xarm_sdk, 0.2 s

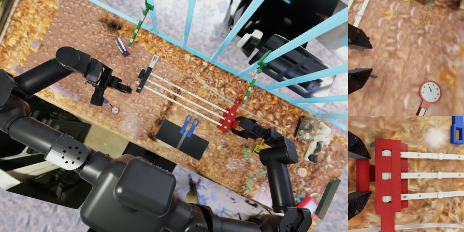R 422 -308 15, -3 35 -94, 100 7 0, 56. L 265 312 57, 0 -35 -94, -25 91 -34, 35. Camera 295 32 996, -1 -1 -100, 52 -86 0
right.set_servo_cartesian([422.0, -308.0, 15.4, -179.8, -20.5, 94.2])
right.set_gripper_position(462)
left.set_servo_cartesian([265.2, 311.7, 56.9, -160.0, -5.4, -166.3])
left.set_gripper_position(291)

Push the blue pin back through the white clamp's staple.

right.set_servo_cartesian([422.0, -308.0, 15.4, -179.8, -20.4, 94.1])
right.set_gripper_position(119)
left.set_servo_cartesian([266.7, 316.7, 54.3, -163.1, -4.2, -167.9])
left.set_gripper_position(297)
